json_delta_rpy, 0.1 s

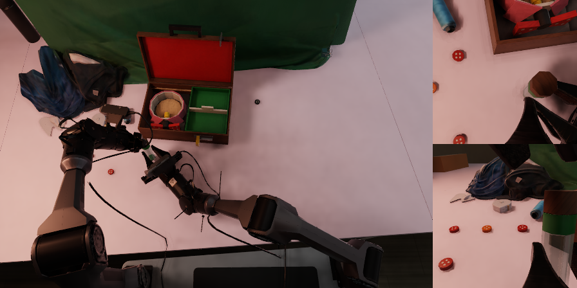R 375 266 55, 79 61 -7, 60 -79 -8, 28. L 374 287 147, 34 -27 -90, -32 -93 15, 43. Camera -2 56 903, 42 -1 -91, -7 -100 -2

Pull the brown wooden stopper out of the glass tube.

{"right": {"grip": 0.17}, "left": {"position": {"x": 2.5, "y": -0.9, "z": -5.9}, "rotation": {"roll": -0.1, "pitch": 0.1, "yaw": -0.1}, "grip": 0.44}}
